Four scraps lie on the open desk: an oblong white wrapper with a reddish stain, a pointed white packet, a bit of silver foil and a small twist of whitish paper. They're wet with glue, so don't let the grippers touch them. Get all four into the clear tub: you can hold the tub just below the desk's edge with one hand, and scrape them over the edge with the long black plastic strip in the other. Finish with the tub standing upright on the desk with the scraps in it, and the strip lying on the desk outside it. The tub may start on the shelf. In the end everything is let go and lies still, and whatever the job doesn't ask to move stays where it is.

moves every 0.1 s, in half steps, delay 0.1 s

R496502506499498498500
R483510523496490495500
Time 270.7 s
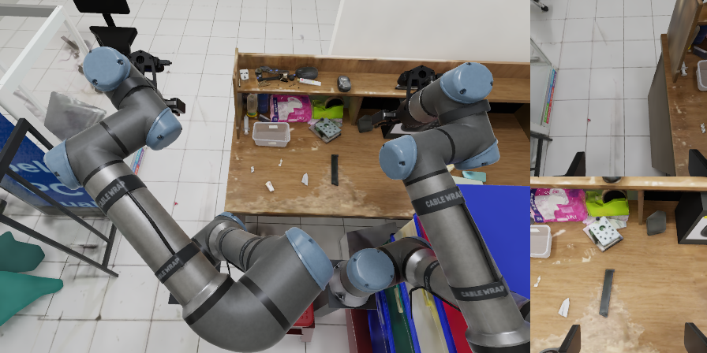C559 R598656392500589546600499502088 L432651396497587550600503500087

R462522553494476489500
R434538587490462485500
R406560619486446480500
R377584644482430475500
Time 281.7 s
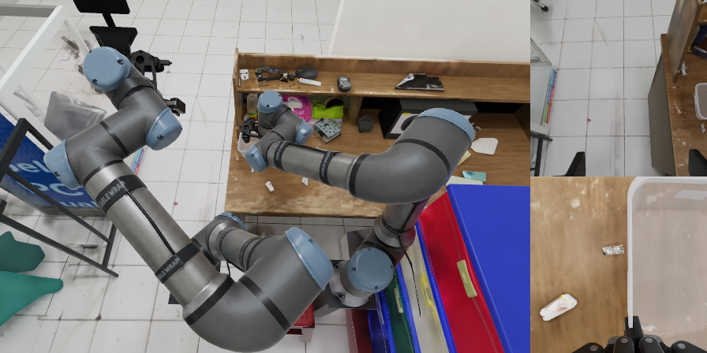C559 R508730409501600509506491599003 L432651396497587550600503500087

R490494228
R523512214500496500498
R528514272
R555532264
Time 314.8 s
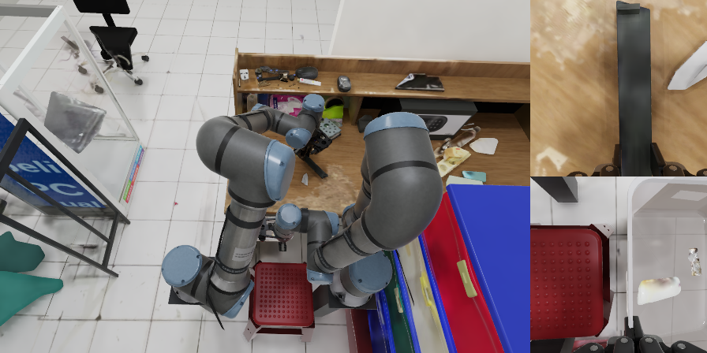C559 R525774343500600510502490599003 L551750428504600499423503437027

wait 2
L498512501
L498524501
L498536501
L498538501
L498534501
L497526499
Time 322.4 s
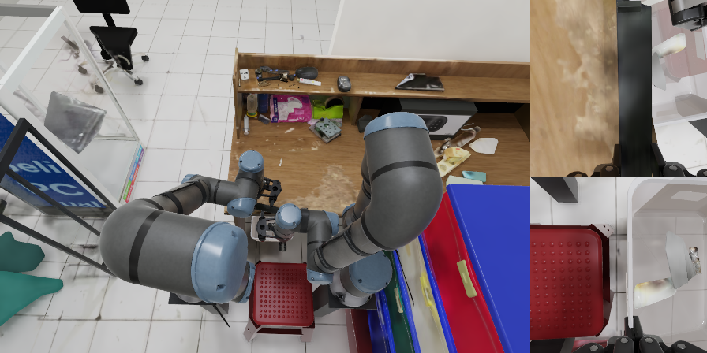C559 R525774343500600510502490599003 L497751370501600502478502402028

L499492503
L499496503
hold
hold
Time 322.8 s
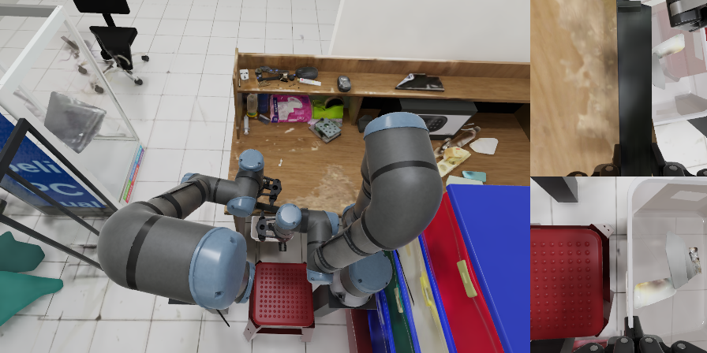C559 R525774343500600510502490599003 L497750371501600502478502402028

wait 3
L501500502500498500490
L502498510500492500490
L505498519500482500490
L506494534500468500490
L510494550500456500490
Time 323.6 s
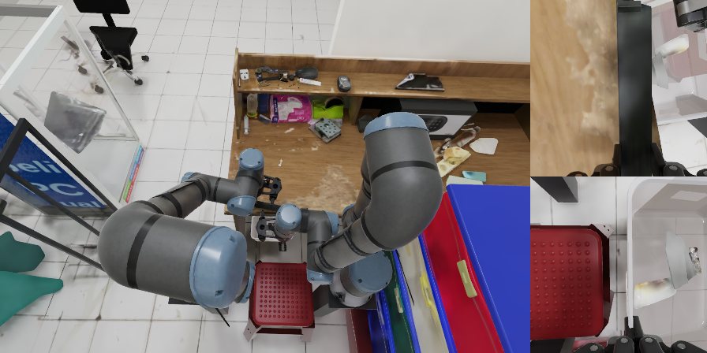C559 R525774343500600510502490599003 L497750372501600502483502401028

L513492563500442500490
L515492575498432501490
L517492585498424501490
L519494591498416501490
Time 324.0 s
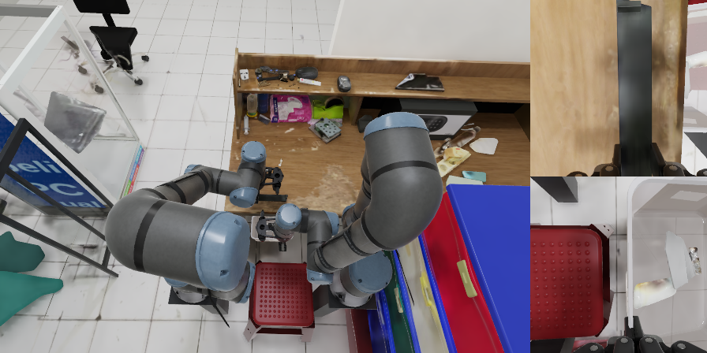C559 R525774343500600510502490599003 L498749380500600502508502400028

L521496597498412501490
L521500601498408501490
L521502601498408501490
L522506599500410500490
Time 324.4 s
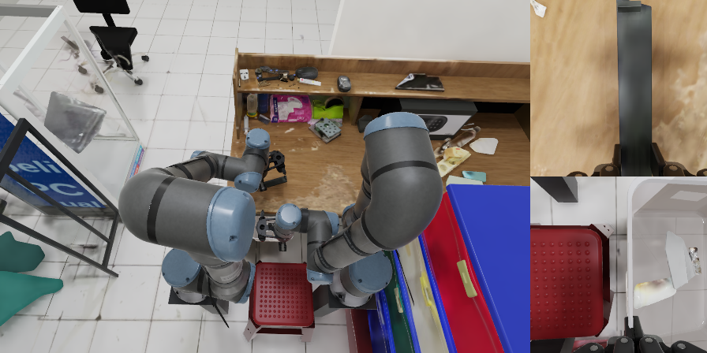C559 R525774343500600510502490599003 L501748392499600502543502410028

L521508595500414500490
L520510588501418502490
L519510580501426502490
L517510568499436503490
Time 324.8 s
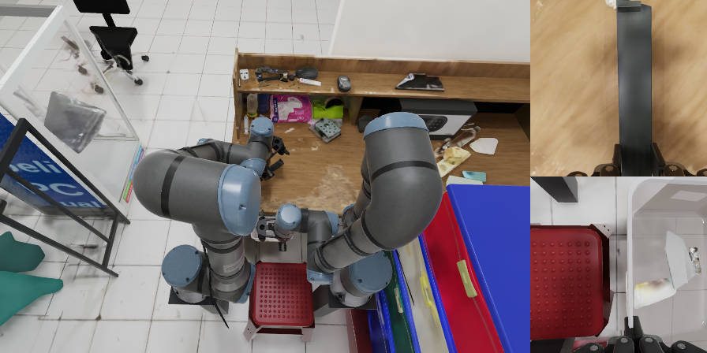C559 R525774343500600510502490599003 L503749404498600501572502431028

L514510555498448501490
L510508539498462501490
L507506523500476500490
L503504514500486500490
